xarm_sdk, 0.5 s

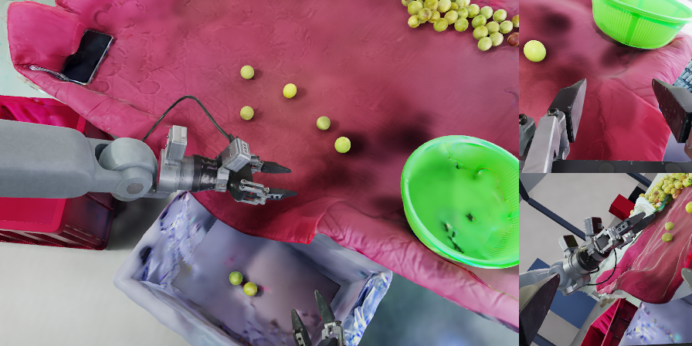R 288 -107 449, 72 67 17, 49 -32 -81, 101. L 479 -7 443, 37 -87 -33, -79 -48 38, 56. Camera 238 -53 1166, 31 14 -94, 37 -93 -1
right.set_servo_cartesian([287.9, -106.7, 448.8, -78.1, -34.2, -53.9])
right.set_gripper_position(850)
left.set_servo_cartesian([479.4, -6.7, 443.4, 131.4, -59.9, -14.1])
left.set_gripper_position(472)

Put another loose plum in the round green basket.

right.set_servo_cartesian([287.8, -106.6, 448.7, -78.1, -34.2, -53.8])
left.set_servo_cartesian([619.9, -49.6, 384.0, 170.7, -43.6, -31.7])
left.set_gripper_position(477)
